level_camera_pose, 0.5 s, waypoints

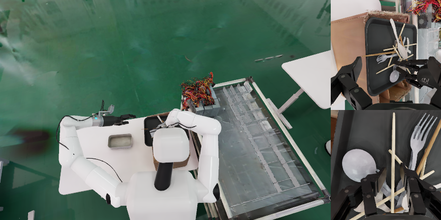R -50 1255 560, -22 96 18, -37 -25 89, 23. L -256 1124 614, 71 60 38, 63 -77 5, 97. Camera 1581, -1 85 52, 100 2 0
R488814390478596518463475589023 L436781403571560538563423505097

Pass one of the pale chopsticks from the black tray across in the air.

R486818390477596518463475589019 L436781403571560538563423506097
